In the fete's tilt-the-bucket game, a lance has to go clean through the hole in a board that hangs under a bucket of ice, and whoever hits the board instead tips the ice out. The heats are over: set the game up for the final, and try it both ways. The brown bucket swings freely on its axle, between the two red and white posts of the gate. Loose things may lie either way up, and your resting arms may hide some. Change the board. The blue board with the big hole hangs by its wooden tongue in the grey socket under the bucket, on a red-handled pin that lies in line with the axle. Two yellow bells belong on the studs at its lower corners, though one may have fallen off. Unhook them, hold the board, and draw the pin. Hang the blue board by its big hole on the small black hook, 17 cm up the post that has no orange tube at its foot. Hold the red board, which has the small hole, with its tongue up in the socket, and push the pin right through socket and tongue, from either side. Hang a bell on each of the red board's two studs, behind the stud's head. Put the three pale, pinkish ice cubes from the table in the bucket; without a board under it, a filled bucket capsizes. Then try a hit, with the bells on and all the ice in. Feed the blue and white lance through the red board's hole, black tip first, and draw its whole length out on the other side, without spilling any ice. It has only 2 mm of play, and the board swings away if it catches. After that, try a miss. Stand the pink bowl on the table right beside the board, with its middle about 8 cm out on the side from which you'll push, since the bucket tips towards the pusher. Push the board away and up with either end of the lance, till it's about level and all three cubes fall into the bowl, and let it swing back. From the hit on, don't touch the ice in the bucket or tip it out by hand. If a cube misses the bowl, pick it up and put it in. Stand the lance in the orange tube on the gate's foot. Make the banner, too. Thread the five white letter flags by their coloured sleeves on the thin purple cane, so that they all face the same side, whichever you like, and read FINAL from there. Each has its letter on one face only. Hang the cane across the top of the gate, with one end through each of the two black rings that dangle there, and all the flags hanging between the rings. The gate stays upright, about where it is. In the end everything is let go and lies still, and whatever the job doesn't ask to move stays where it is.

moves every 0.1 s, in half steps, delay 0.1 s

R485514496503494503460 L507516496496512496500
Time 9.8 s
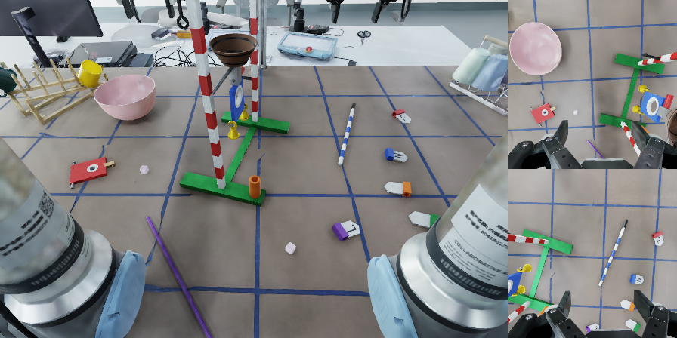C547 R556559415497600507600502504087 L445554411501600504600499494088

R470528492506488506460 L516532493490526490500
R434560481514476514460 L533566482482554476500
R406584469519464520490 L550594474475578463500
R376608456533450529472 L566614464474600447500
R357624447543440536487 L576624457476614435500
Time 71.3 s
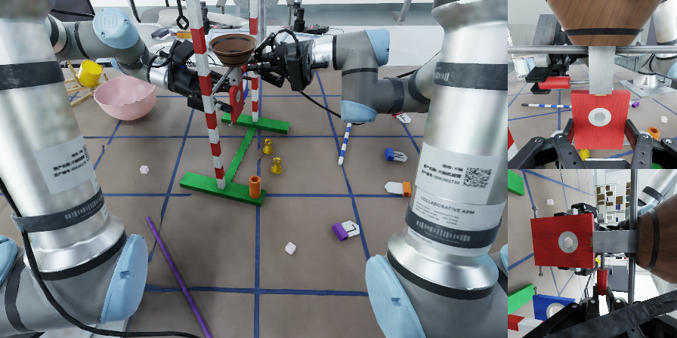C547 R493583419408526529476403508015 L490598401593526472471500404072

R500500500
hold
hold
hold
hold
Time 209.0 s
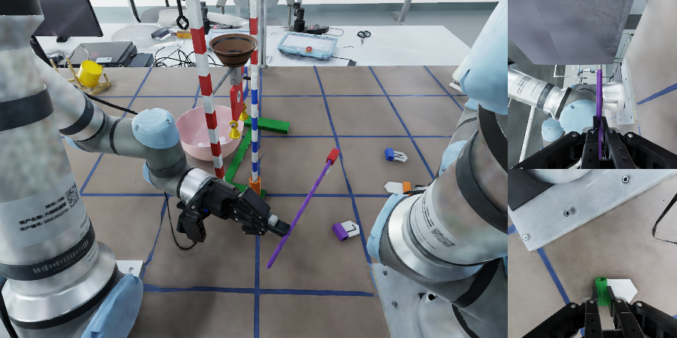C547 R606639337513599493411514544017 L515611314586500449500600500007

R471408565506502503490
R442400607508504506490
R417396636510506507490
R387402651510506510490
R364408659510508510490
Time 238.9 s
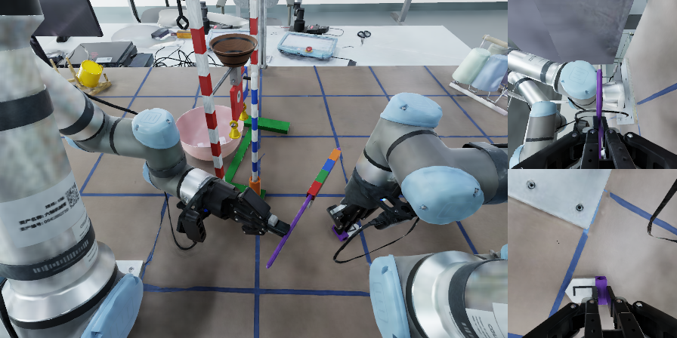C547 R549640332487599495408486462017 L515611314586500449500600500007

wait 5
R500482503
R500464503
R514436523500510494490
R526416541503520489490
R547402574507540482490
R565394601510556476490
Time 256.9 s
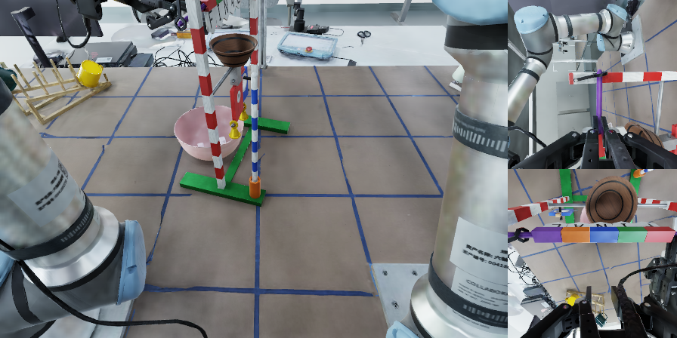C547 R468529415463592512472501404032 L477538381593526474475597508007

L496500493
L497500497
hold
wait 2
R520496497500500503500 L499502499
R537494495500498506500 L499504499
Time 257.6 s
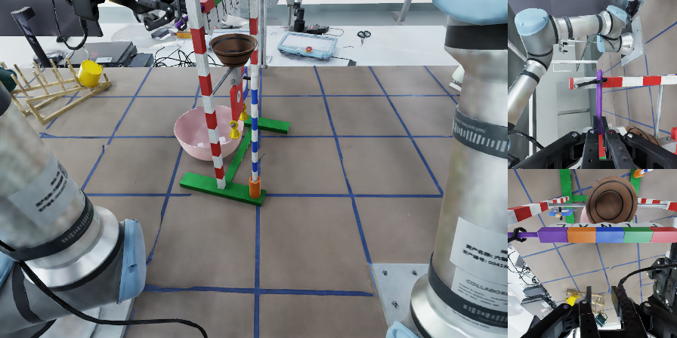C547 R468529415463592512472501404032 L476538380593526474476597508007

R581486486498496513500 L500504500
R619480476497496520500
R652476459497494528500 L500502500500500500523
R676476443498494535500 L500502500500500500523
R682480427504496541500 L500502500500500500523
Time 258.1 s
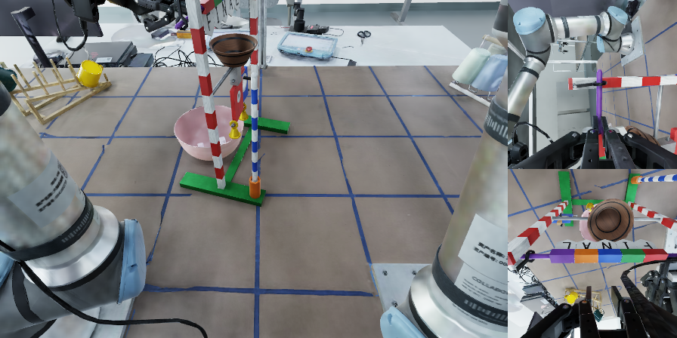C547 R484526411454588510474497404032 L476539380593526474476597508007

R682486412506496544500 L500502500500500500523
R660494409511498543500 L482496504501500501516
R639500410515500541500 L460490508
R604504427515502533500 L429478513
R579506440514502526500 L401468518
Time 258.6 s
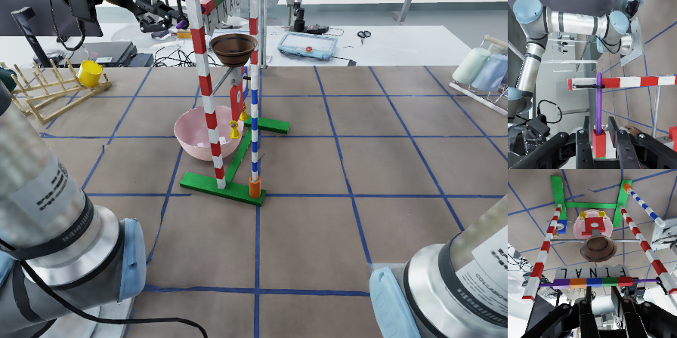C547 R509524399436576512476495403032 L473538381593526474475597508030

R549506461510502519500 L375454526
R530506476505502511500 L358440532
R516504488503502506500 L358436534
R509502494 L362434536
R503502497 L386444529
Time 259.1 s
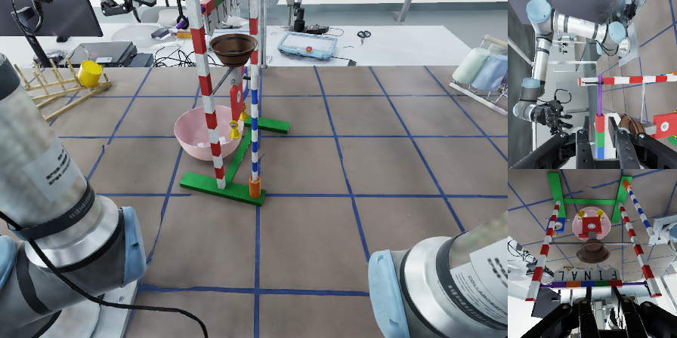C547 R515525394430570516476497403032 L454530385593526474475596508030

L409454524
L440470516
L464482509
L482490507
L491496503
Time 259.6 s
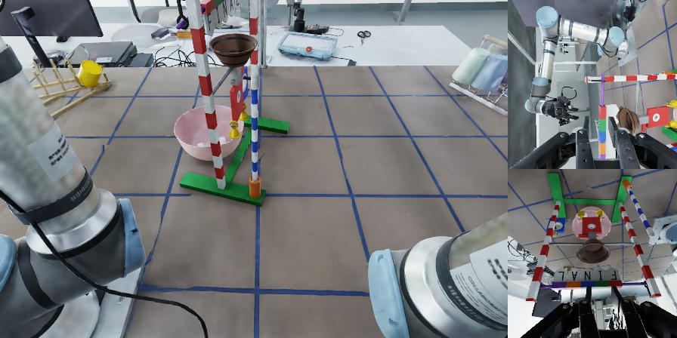C547 R515525394430570516475498403032 L444525388593526474475596508030

L496498501
hold
hold
hold
hold
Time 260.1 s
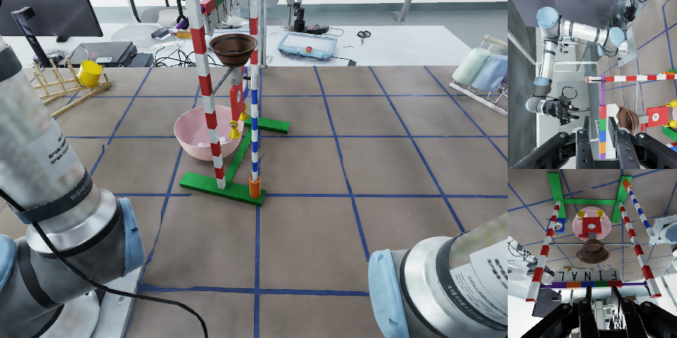C547 R515525394430570516475498403032 L443525388593526474475596508030

hold
hold
hold
hold
hold
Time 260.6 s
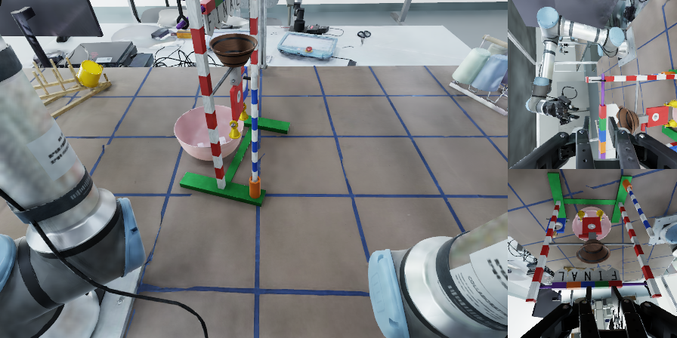C547 R515525394430570516475498403032 L443525388593526474475596508030

hold
hold
hold
hold
hold
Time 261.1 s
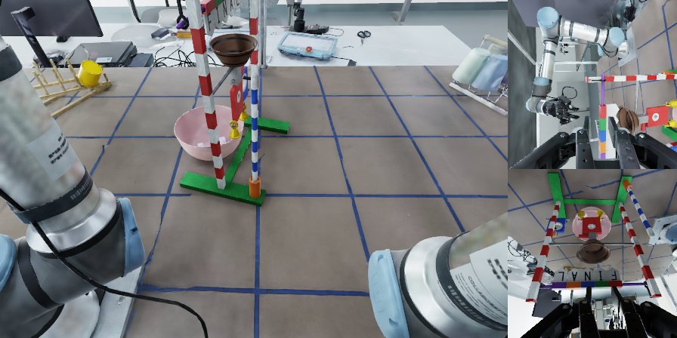C547 R515525394430570516475498403032 L443525388593526474475596508030

done
